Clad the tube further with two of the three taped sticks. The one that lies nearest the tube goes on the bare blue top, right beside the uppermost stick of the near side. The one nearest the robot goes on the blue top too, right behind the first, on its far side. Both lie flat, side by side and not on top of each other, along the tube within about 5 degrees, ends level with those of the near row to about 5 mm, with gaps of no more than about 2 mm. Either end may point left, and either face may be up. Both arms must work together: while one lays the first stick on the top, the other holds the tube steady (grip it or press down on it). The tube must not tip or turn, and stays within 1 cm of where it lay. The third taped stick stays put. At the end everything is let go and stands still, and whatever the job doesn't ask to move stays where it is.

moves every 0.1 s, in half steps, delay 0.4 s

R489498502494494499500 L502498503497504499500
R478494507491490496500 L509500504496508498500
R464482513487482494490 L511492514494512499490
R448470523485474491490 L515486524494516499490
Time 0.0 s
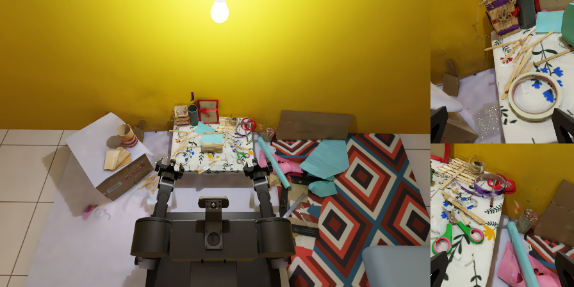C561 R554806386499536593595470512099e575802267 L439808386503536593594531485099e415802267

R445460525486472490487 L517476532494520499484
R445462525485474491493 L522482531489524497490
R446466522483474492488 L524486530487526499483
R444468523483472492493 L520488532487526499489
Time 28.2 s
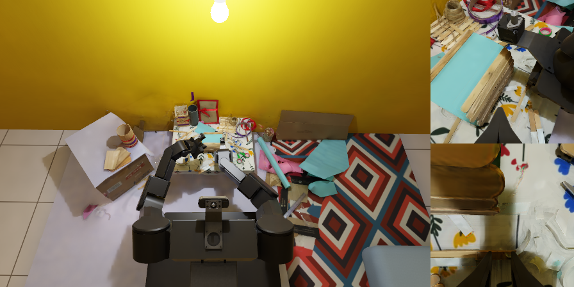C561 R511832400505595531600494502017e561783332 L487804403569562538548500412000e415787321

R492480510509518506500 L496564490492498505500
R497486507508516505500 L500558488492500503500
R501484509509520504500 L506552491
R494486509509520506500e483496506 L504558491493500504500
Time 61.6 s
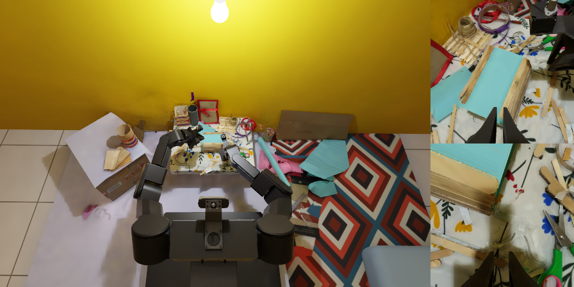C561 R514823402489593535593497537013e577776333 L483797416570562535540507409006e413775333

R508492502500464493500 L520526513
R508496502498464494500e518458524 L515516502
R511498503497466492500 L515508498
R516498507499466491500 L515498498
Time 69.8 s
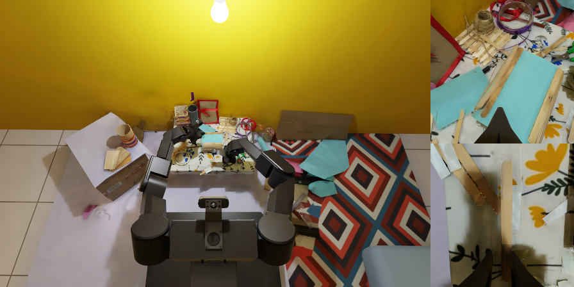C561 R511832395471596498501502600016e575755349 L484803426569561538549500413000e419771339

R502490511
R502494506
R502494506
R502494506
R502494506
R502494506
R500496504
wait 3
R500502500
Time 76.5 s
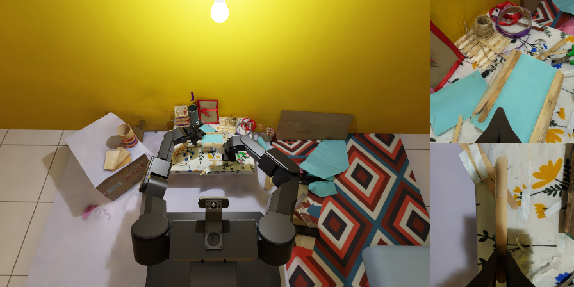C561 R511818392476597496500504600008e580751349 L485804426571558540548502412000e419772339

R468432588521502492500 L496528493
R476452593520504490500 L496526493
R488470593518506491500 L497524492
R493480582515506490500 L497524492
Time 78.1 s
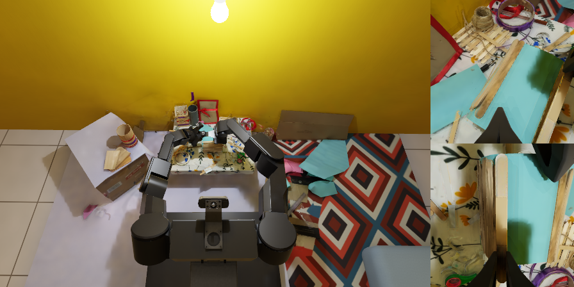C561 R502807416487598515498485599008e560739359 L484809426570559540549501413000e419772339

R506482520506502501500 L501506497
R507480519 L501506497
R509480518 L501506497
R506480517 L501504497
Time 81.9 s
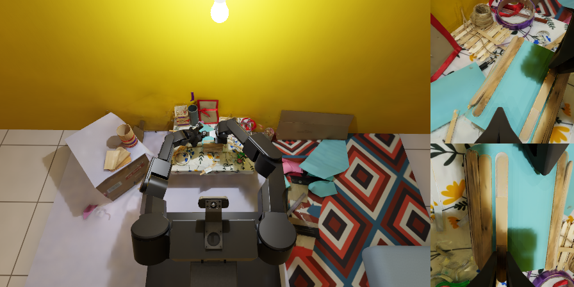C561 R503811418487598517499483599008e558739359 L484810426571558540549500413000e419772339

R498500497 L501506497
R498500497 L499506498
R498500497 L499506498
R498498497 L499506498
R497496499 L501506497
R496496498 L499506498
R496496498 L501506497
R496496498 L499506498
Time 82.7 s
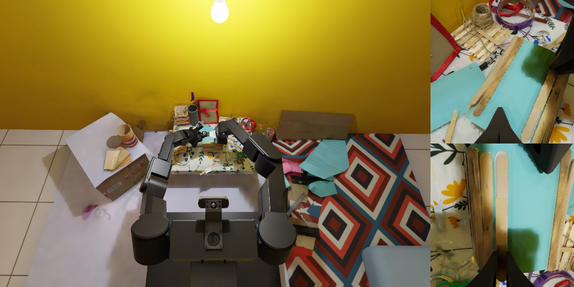C561 R503811418487598517500483599008e558739359 L484810426571558540549500413000e419772339

R496496500 L499506498
L501506497
L501506497
L499506498
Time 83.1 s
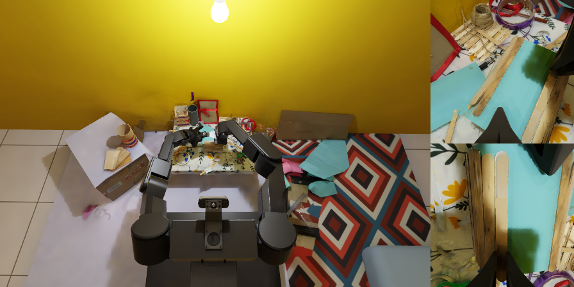C561 R503811418487598517499483599008e558739359 L484810426571558540549500413000e419772339

L501506497
L499506498
L501506497
R501498502502502499500 L499506498
L499506498
L501506497
L499506498
L501506497
L501506497
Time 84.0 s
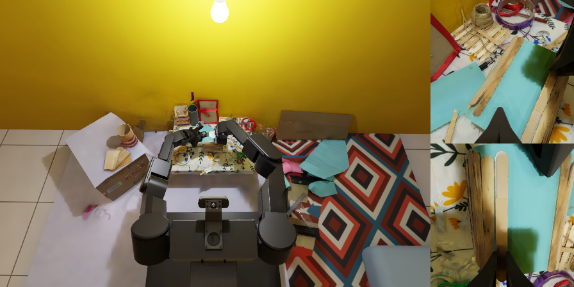C561 R503811418487598517500483599008e558739359 L484810426571558540549500413000e419772339

L501506497
L499506498
L501506497
L501506497
L501506497
L499506498
L499506498
L501506497
R501502502 L501506497
R499502503 L499506498
L499506498
L501506497
L499506498
L499506498
R502502503 L499506498
R505502504 L501506497
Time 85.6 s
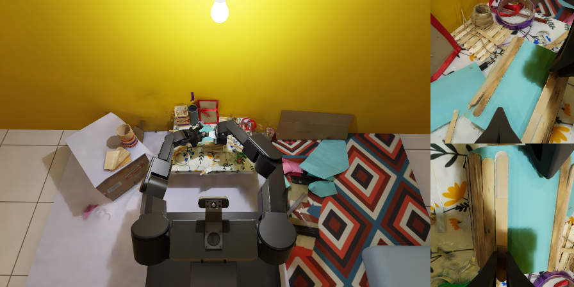C561 R502811418487598517500483598008e559739359 L484810426571558540549501413000e419772339

R504502502 L499506498
L499506498
L499506498
L501506497
L501506497
L499506498
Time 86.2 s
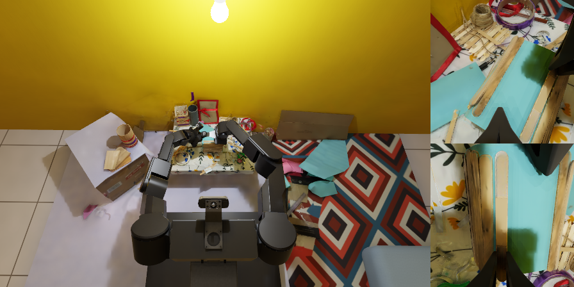C561 R503811418487598517500483598008e559739359 L484810426571558540549501413000e419772339

L501506497
L501506497
L501506497
L501506497
L499506498
L501506497
L499506498
L499506498
L498506497
L501506497
L499506498
L501506497
L499506498
L501506497
L499506498
L501506497
R500500500500500500514 L501506497
R499500498500500500514 L501506497
R499500498500500500510 L499506498
L499506498
L499506498
L499506498
L501506497
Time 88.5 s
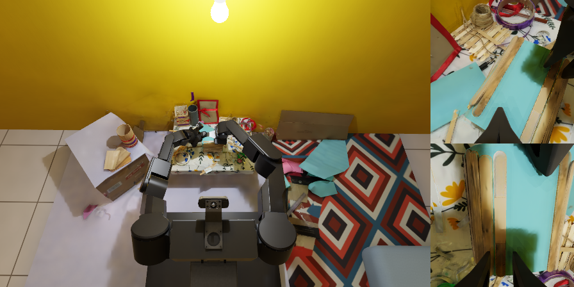C561 R503811418487598517500483598020e558739359 L484810426571558540549501413000e419772339

R502492499 L498506497
R500484500 L499506498
R494468490498496504500 L499502498
R493458481498492504500 L498496501
R491460463499486506500 L497490502
R488468444496480505500 L497484502
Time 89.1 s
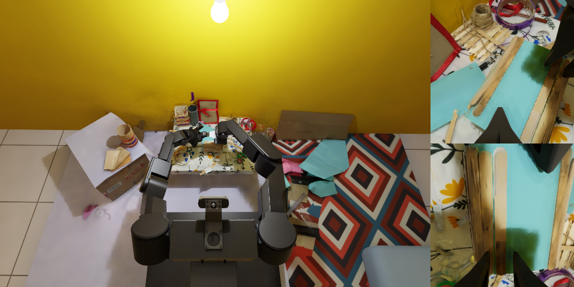C561 R503811418489598517500483599021e559739359 L484810426571558540549501413000e419772339

R486480452496482505500 L496482505
R482492445494480506500 L496472505
R484500430492478505500 L496462505
R493506443493484504500 L495462508505500497500
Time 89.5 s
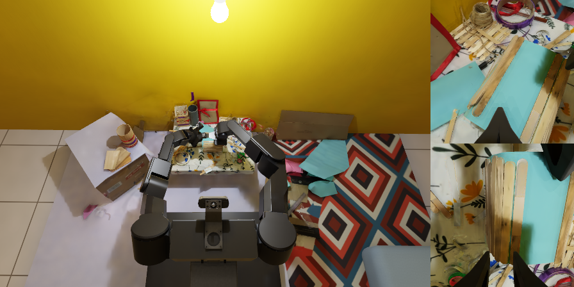C561 R502806412487598513495486599021e563739358 L484810425570559539549500413000e420773339

R492512442493482504500 L486450504507500493500
R488514432492478505500 L475438502508500495500
R492514446493484504500 L476442508511498495500
R496526455492484503500 L454434510513498494500
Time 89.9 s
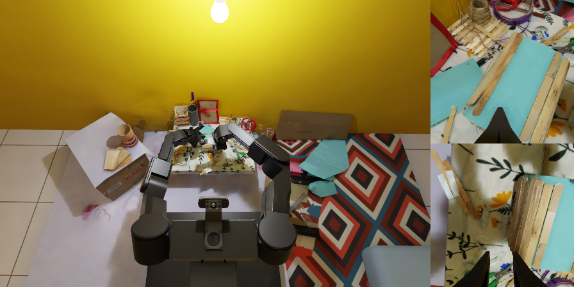C561 R500804402483598507482490598021e567740357 L484810424569562537548499412000e419773338

R497534457492482503500 L439432501511498495500
R499538461493484500500e498532489 L432438500512496497500
R498552466491484501500e489538490 L428444498511498495500
R493558481493486504500 L432440493511500495500
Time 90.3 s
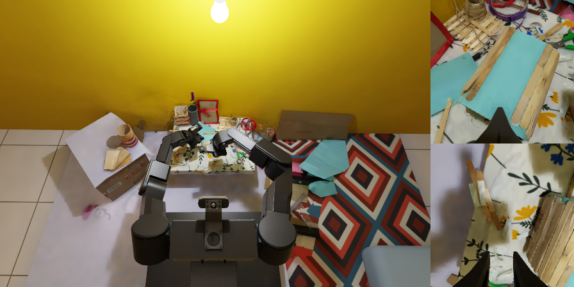C561 R497806393480598501471493595021e570743355 L482809421570562535547497412000e417775335

R491550489493492504500 L433442499512498497500
R495540496492496503500 L436444500512498497500
R501532502 L449446501511498495500
R499526503496500500500 L452446502512498497500
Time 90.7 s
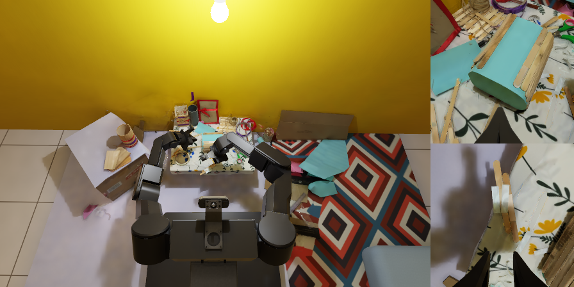C561 R498814386480598495458497591021e569748354 L471806417570562535548496412000e410776331

R499524498 L457448503512500497500
R499522498 L467450507511500495500
R498518497497500502500 L473448510511498495500
R498516497e492492505 L476450510510498496500
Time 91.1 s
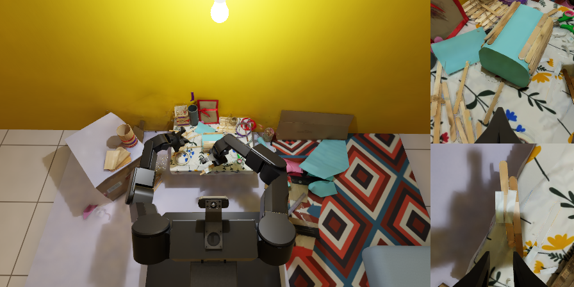C561 R497821386480597491454499589021e566751354 L460805414570562536548497412000e403776326

R499512498e493488507 L476452508511500498500
R506512498500498496500 L478452509512500497500
R502500511 L478450509512498497500
R503500512502498499500 L478452509510498496500
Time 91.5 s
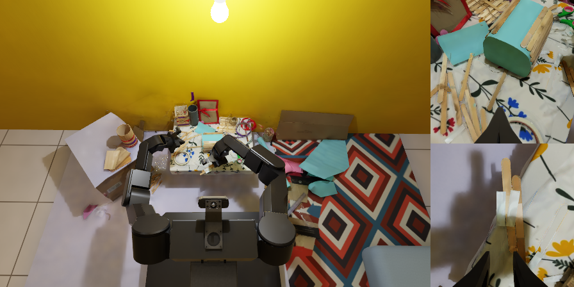C561 R497824385478597490453499588021e564751354 L455804412570562536548497412000e400775324

R501500509 L484450512511500495500
R502498511 L488452515512500497500
R499496510 L489454516511498498500
R501494509 L489454516511498498500
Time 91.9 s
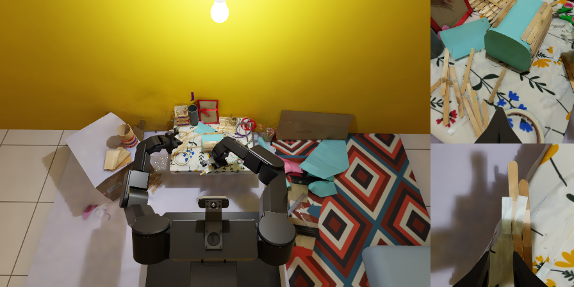C561 R497827384479597488452501588021e563751354 L453804411570562536548497412000e398775323

R501494509 L491454515511500498500
R501494509 L492454517511500498500
R500496507 L493460516511498498500
L499466513508500497500
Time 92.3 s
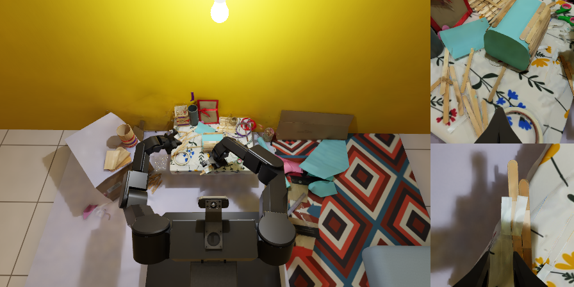C561 R497827384479597487452501588021e563751354 L452804410570562536548497412000e397775322

L499474510
L498486508
L498496504
hold
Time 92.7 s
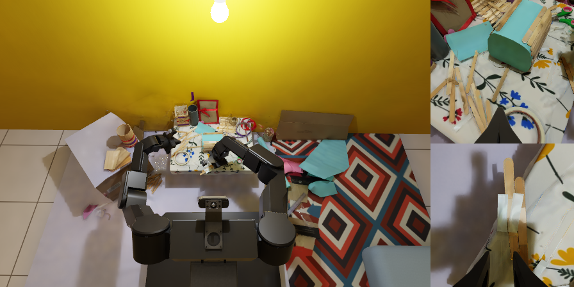C561 R497827385479597488452500588021e563750355 L451801411570560538548499413000e397775322

hold
R501510497
R500518496500496500500
R498524494
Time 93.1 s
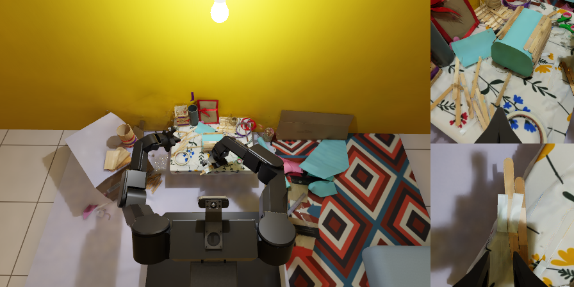C561 R497827385479597488452500588021e562750355 L451798412571559539548501412000e396774323

R497520492
R499518491
R503520493
R502520492e494498502
R501520490e494498502
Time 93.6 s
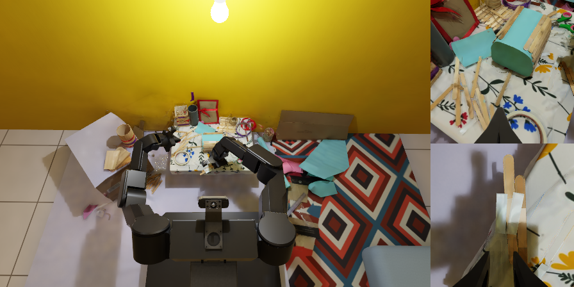C561 R497828385479597489450500587021e561750355 L451798412571559539548501412000e396774323

R501516490
R500508500
R500510500
R502508499
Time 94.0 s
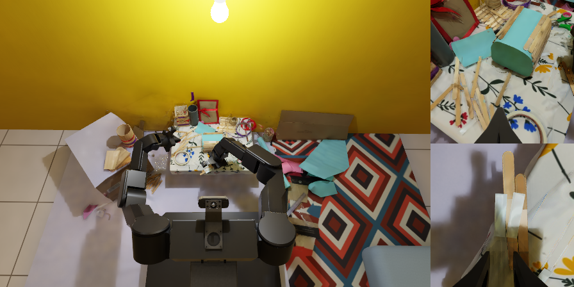C561 R497831385479597488450500587021e560750355 L451798412571559539548501412000e396774323

R502508499
R502508496
R502508496
R502508496
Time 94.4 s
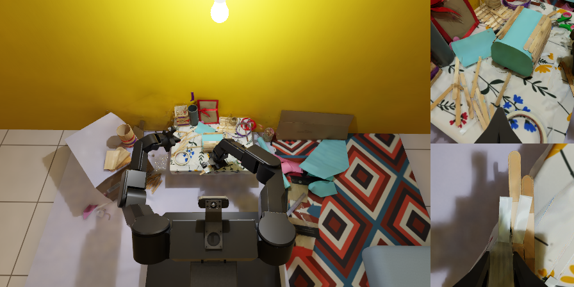C561 R497832385479597488450500587021e560750355 L451798412571559539548501412000e396774323

R502508496
R502506496
R503506498
R502504499
R502504499
R503504498
R503504498
R503504498
R503504498
R503504498
R503504498
R503504498
R503504498
R503504498
R503504498
R503504498
R508504502
R512504504
R522504512
R530504517
R536504520
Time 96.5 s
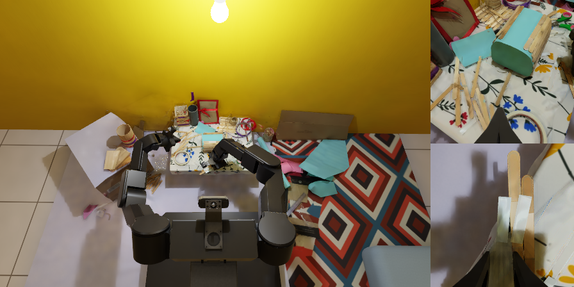C561 R497832385479597488450500587021e559750355 L451798412571559539548500412000e396774323

R537504517
R535504514
R538504512
R541504509
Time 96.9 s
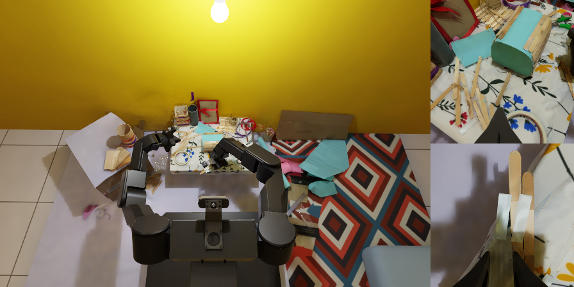C561 R497832386477597487449499586021e559749356 L451798412571559539548500412000e396774323

R542504507
R538504500
R532504494
R524504492e518492498
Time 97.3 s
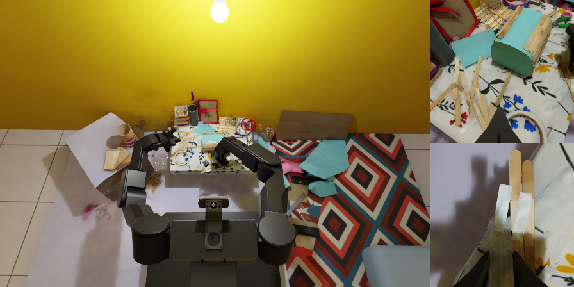C561 R499832387477597487449499586021e560748356 L451798412571559539548500412000e396774323

R515504490e512492500
R514504491
R511504491
R511504491
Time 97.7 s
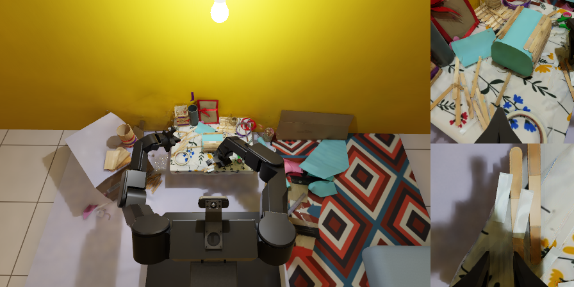C561 R504832388478597489451499587021e562748356 L451798412571559539548500412000e396774323

R511504491
R511504491
R511504491
R512504493
R510504494
R510504494
R509504492
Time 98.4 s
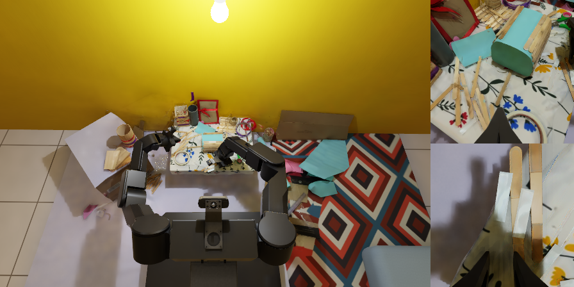C561 R504832388478597489451499587021e563747356 L451798412571559539548500412000e396774323

R507504493
R507504493
R505504497
R504504495
R504504495
R502504496
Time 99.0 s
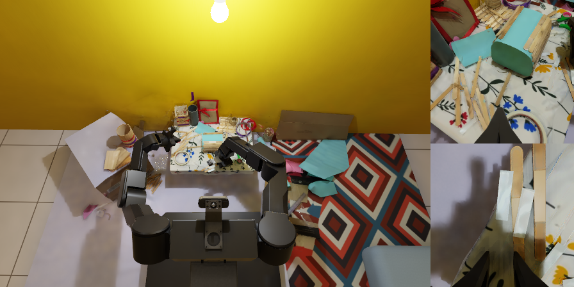C561 R505832388479597489450499587022e563747356 L451798412571559539548500412000e396774323

R502502496
R502502496
R502504496
R502504496
R502502496
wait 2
R499496498
R500488500
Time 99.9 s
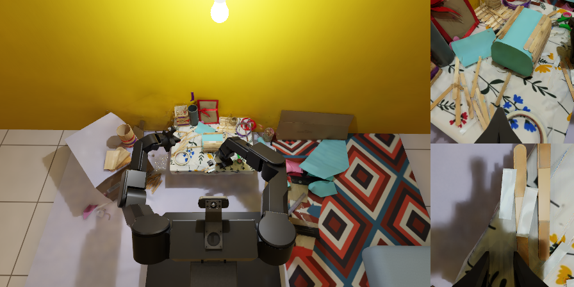C561 R505833388479597488450500587022e564747356 L451798412571559539548500412000e396774323

R490476492
R474466485
R450466477503496508500
R442472475501494509500
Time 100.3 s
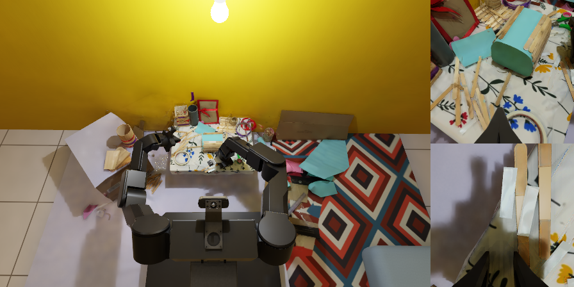C561 R506833388480597488450500587022e564747356 L451798412571559539548500412000e396774323

R446478475500494507500
R453480482502496506500
R459480491503498508500
R461486491503498508500
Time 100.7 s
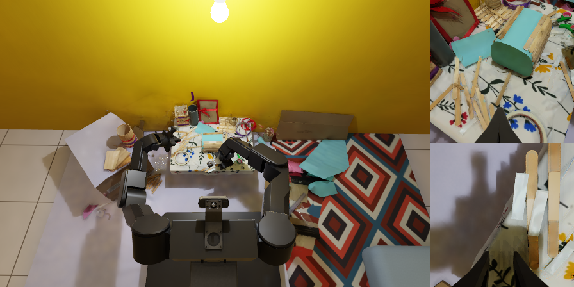C561 R505830384482598488451502587022e566747355 L451798412571559539548500412000e396774323

R464490495502498506500
R462492493500496507500
R461492494500496507500
R466492498502498506500
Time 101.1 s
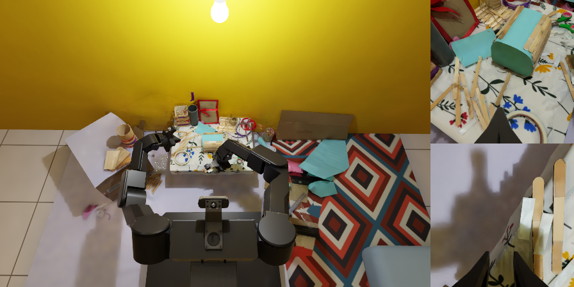C561 R503830381483598488451502587022e566749354 L451798412571559539548500412000e396774323

R472494501
R476498503
R476494503
R476490503
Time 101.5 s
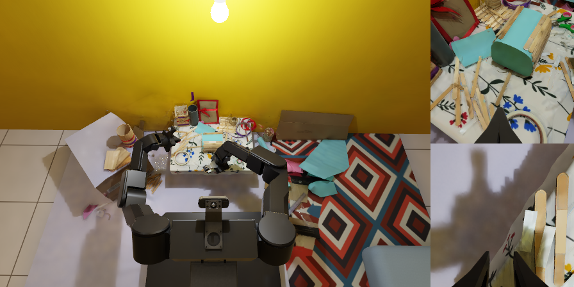C561 R500831379482597487450503587022e565750354 L451798412571559539548500412000e396774323

R475488506
R475486506
R475486506
R475486506
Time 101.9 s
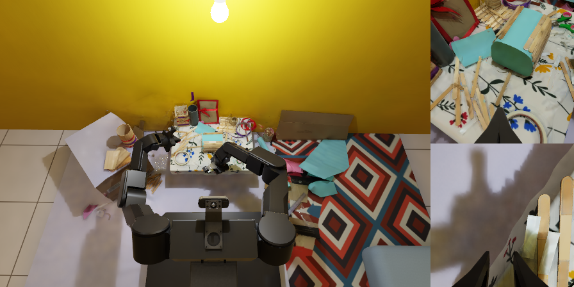C561 R500832378481597487450502587022e565751354 L451798412571559539548500412000e396774323

R481488507
R491490508
R498494508
R499496506
R499498503
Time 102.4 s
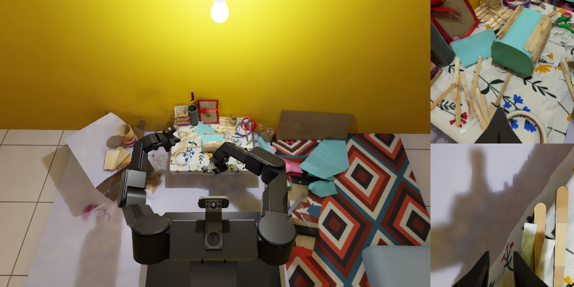C561 R498832378480597487449502586022e564751354 L451798412571559539548500412000e396774323

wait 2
R496498505
R491498508
R491502508
R495506508
R503508505
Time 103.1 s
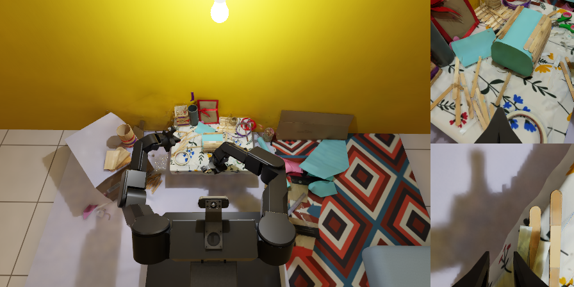C561 R497831378480597487450501586022e564751354 L451798412571559539548500412000e396774323

R505510504
R507510503
R506510501
R507508500
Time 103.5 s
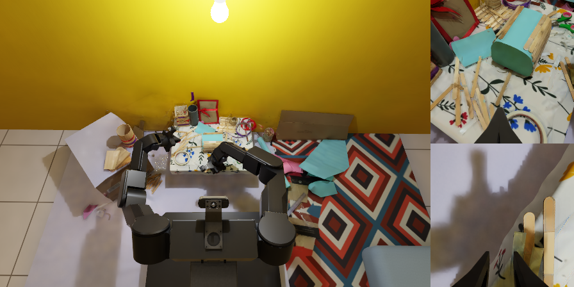C561 R495832379479597487449501586022e562751354 L451798412571559539548500412000e396774323

R507508500
R507508500
R507508500
R507506503
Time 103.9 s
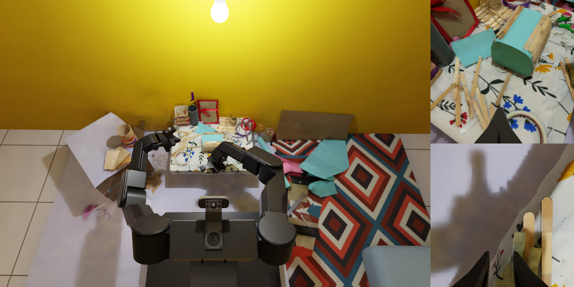C561 R495832380478597487449500586022e561751355 L451798412571559539548500412000e396774323

R507506503
R507506500
R507506500
R507506500
R507506500
R507506500
R507506500
R507504500
R506504498
R506504498
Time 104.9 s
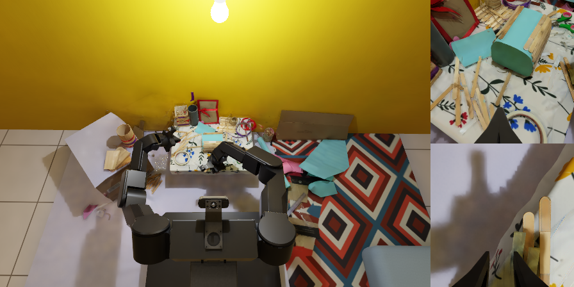C561 R495832380478597487449500586022e561751355 L451798412571559539548500412000e396774323

R503504498
R503504498
R503504498
R510504501
R515504502
R520504506
R527504509
R532502510
